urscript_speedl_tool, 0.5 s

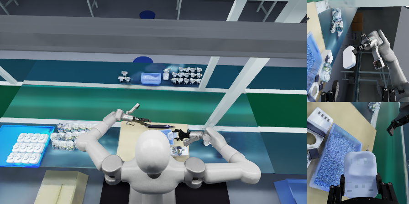R 188 1208 452, -87 46 17, -24 -70 67, 53. L -22 1161 535, 97 12 -21, 11 -99 -2, 70. Camera 1383, 1 84 54, 100 -1 0

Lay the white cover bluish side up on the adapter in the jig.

speedl(in_tool([0.000, -0.074, -0.053, 0.45, -0.18, 0.51]), a=5) # right
rq_move(85) # right
speedl(in_tool([0.001, 0.001, 0.000, 0.00, 0.00, 0.00]), a=5) # left
rq_move(0) # left
